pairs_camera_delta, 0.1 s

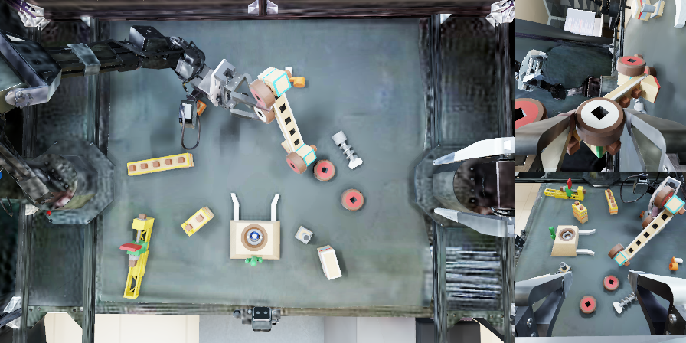R 266 21 382, -77 3 63, 0 -100 4, 60. L 13 -120 564, 82 58 1, -10 12 99, 47. Camera 700, -2 -4 -100

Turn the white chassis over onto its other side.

R: position x=-2 y=+0 z=+4 rotation rx=-0.2 ry=+0.7 rz=-0.1 grip=+1 | L: position x=+3 y=+2 z=-32 rotation rx=+11.1 ry=+9.4 rz=+1.4 grip=-46
